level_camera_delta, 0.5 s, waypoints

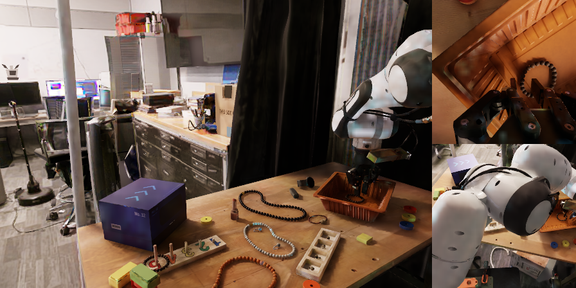R 514 437 956, 0 100 0, -95 0 -30, 24. Camera 466, -1 25 97, 100 3 0

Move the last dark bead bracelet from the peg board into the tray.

R487426491500502501499
